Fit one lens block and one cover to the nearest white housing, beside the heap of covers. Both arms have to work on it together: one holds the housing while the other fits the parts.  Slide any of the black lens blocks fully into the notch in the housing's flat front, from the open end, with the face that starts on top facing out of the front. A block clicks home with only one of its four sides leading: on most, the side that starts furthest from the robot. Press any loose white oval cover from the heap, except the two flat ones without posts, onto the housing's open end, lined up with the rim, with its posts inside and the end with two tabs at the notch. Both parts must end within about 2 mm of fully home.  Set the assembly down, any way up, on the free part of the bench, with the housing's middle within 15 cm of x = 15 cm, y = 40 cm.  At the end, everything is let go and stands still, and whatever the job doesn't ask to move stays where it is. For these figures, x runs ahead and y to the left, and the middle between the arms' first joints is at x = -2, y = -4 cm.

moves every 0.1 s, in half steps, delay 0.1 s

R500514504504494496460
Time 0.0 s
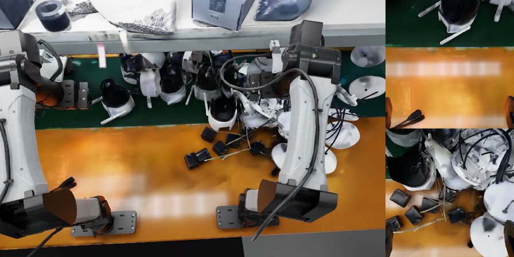C559 R555631356498588548600498507098 L418630347500590544600499503098

R500530506510490493460
R500546508519482487469
R498550504527476481488
R496558504529470477494
R496568504529466475500
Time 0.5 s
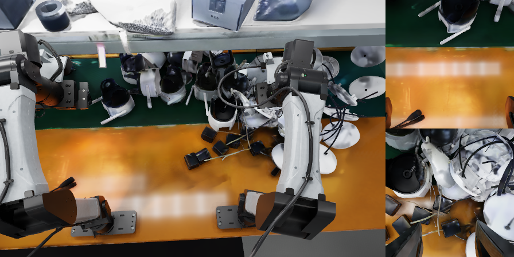C559 R556643359500582558598489516047 L418630347500590544600499503098

R494572506527464475500
R490572505527462475500
R492570508529464475500
R494572508529464475500
R491572510527464475500
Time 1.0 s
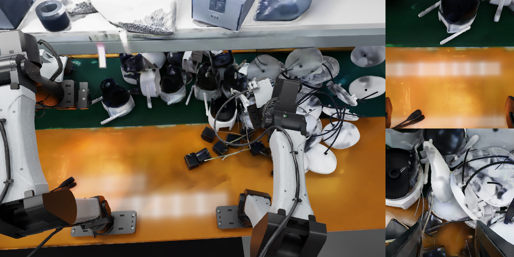C559 R555661362499568573590468531047 L418630347500590544600498503098

R491568510525464477500
R490546505519472483500
R489532509513478489500
R489518519512482493500
R493518524510486495500
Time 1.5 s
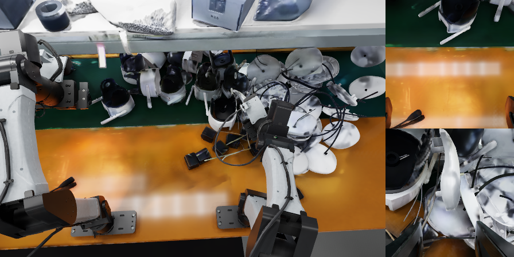C559 R555673365494558581580454539047 L418630347500590544600498503098

R493524518506490496500
R495518514506492498500
R493512514504494498500
R493508516502494500500
R493504516
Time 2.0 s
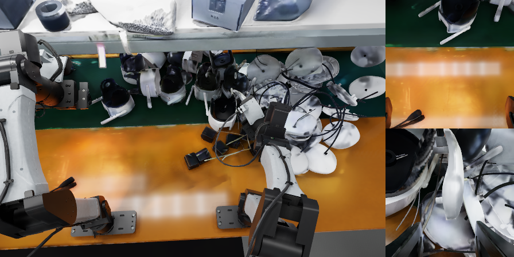C559 R555678368493557582578452541047 L418630347500590544600498503098

R495502518
R493498520
R493496514
R493492510
R496488508
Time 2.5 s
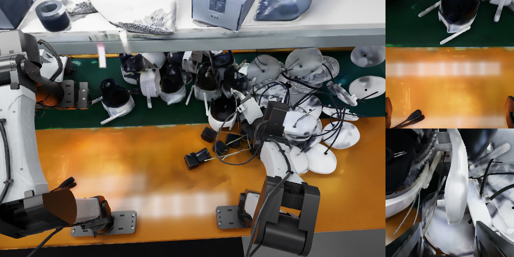C559 R554680370492558581577452542047 L418630347500590544600498503098

R496488508
R498488508
R496488506
R498490506
R498490506
R498492504
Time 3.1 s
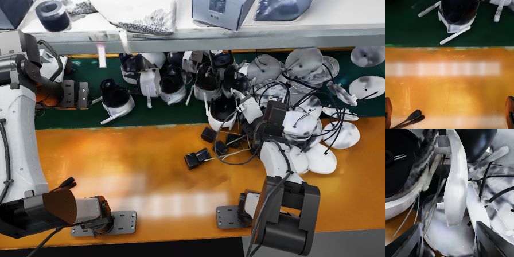C559 R554679371492557582577452542047 L418630347500590544600498503098

R498492504
R500494504
R500494504
R500494502
R500494502
R500494502
R500494502
R500494502
R500496502
hold
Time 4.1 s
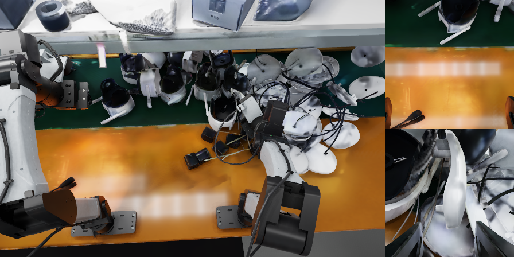C559 R554679371491556582577452542047 L418630347500590544600498503098

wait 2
R501506514502498502500
R503514526504496506500
R501516520502496506500
R497520516
R499514518
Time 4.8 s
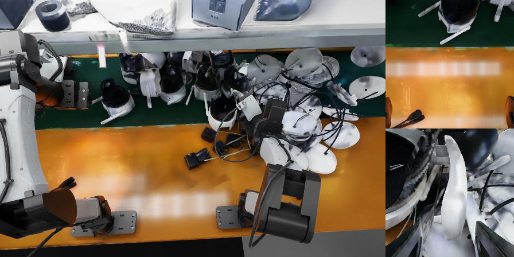C559 R553680375488554583577452543047 L418630347500590544600498503098

R501516518
R501516516
R501512514
R499512514
R499512514
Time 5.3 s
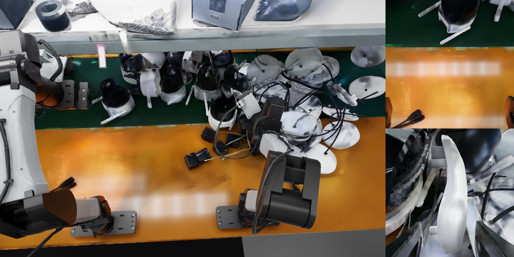C559 R553682378487554583577453543047 L418630347500590544600498503098

R501514514
R503512510
R506508504
R506504502
R508504502
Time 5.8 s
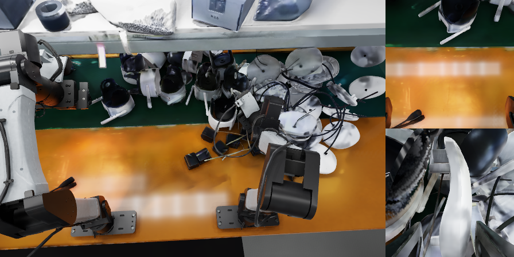C559 R553684380486554583577454543047 L418630347500590544600498503098

R508504500
R506506500
R506504500
R504504500
R502504498
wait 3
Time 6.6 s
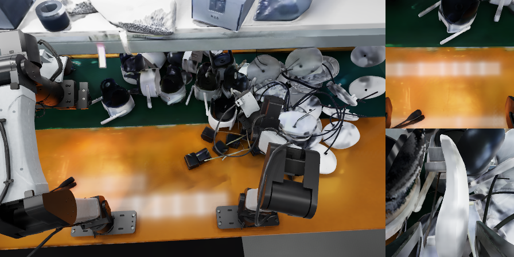C559 R553684380488554583577453542047 L418630347500590544600498503098

hold
R500502498500500500460 L522510499502500500460
R502502500500500500460 L546518498506498500460
R502502498498500500471 L568522496510498501468
R504502500498500500470 L577518490514494501486
